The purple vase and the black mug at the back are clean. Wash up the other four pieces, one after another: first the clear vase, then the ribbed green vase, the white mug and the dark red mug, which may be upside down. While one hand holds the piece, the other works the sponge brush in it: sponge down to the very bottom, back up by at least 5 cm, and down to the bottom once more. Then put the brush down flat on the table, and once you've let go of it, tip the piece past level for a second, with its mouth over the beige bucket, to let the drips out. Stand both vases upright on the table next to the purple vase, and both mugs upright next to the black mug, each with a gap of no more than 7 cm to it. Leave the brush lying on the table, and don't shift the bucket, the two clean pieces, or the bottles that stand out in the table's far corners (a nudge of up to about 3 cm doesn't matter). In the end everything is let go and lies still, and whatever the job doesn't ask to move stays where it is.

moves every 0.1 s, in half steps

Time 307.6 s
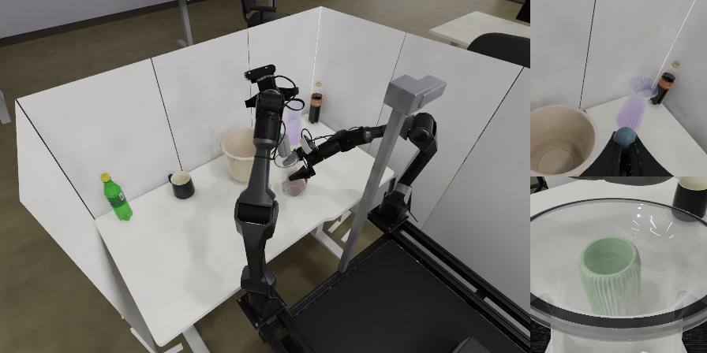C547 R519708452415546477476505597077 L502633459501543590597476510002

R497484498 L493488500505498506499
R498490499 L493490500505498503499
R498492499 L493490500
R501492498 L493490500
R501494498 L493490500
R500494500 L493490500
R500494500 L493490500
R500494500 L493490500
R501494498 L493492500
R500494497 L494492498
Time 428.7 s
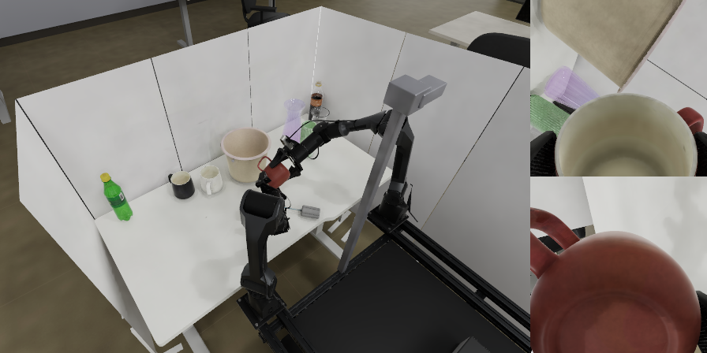C547 R510712454426545450545588514092 L502719451486515598444417504083

R499496492498496503508 L511506505
R497496490498496503506 L511506505
R499498492 L508500506
R505492496 L507498505
R513488502 L508498503
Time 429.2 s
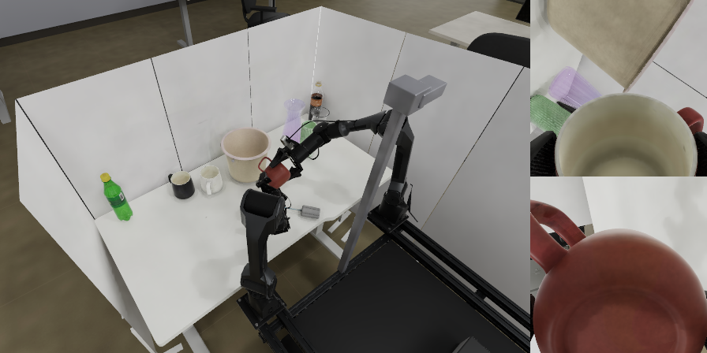C547 R510713454426545450544589515099 L503720451487516598444417506083

R534474517 L506498502
R552460530 L504496501
R547462526
R550464536506496499500 L494506491497500508490
R556464545515496496500 L495508487495500514490
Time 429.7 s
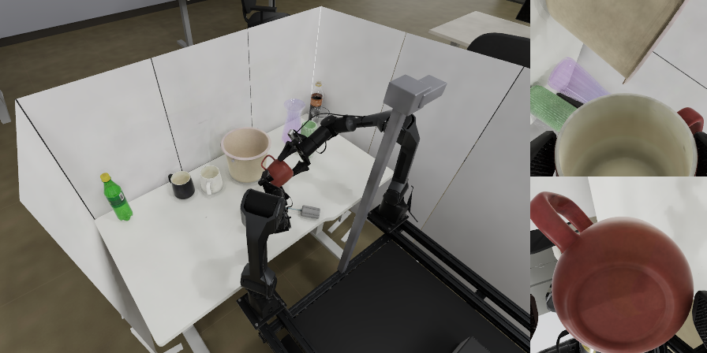C547 R519706458427544448543589515100 L505719452490516598445417508083

R545470540512496497500 L495508487495500514490
R532488535521494491500 L501494478499504522490
R523514533529492484500 L504470473509508526490
R516526536534490480500 L507460466512510535490
R512528535537490480500 L511454464514512539490
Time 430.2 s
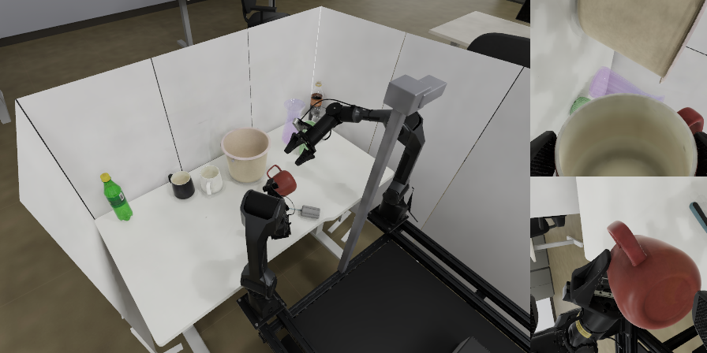C547 R524701464432555452543584533100 L509726445496525597464409522083

R505536531536486477500 L511454464514514539490
R497546528535484476500 L508454464514514539490
R491558523533482474500 L504456466515512538490
R487564522531482473500 L506460467514514539490
R482568519531482473483 L505462469514514539490
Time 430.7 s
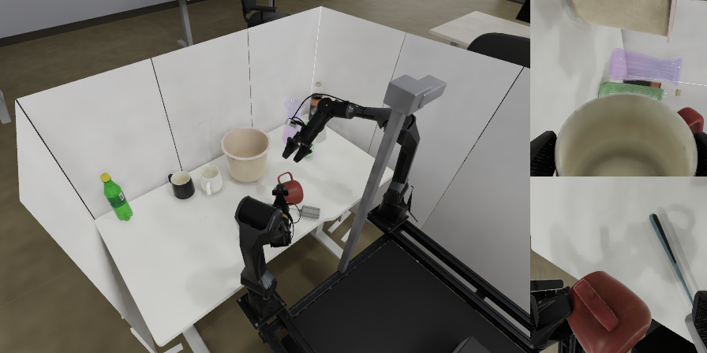C547 R522706466445572458545568558095 L514725437505527596498404527083

R478570517533482474483 L505464469514514539490
R475576514533482474479 L504464471515512538490
R472578512533484474486 L503466472513512536490
R465582507533484477480 L501466474513512536490
R463586503533484477486 L503468475513514536490
